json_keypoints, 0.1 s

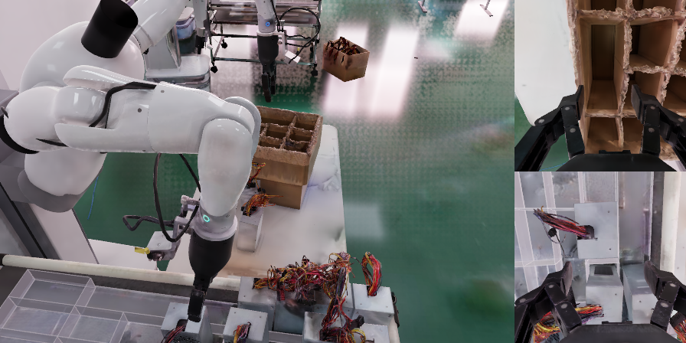R 355 -355 346, -19 -3 -98, -1 100 -3, 84. L 367 506 356, 7 1 -100, -12 -99 -1, 56. Camera 541 -732 1029, -14 75 -64, 98 18 0
{"right": {"points": [378.4, -351.7, 463.5, 356.0, -407.0, 347.2, 354.8, -303.5, 344.3]}, "left": {"points": [358.3, 505.5, 475.6, 362.2, 468.6, 355.4, 371.3, 543.7, 356.4]}}

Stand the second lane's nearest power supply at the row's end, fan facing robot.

{"right": {"points": [380.8, -359.6, 464.6, 359.4, -416.4, 348.7, 356.7, -312.5, 345.0]}, "left": {"points": [358.1, 505.6, 475.5, 362.0, 468.8, 355.2, 371.1, 543.8, 356.3]}}
